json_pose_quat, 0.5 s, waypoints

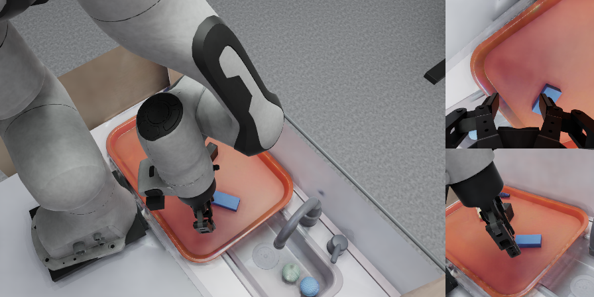R 193 -129 79, 13 -13 -98, 44 90 -6, 54. Camera 74 -398 845, 25 43 -87, 87 -49 0
{"arm": {"position": [0.193, -0.129, 0.079], "rotation": [0.079, 0.221, 0.971, -0.049], "gripper": 0.054}}

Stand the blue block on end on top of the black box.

{"arm": {"position": [0.228, -0.092, 0.084], "rotation": [0.079, 0.385, 0.919, -0.040]}}
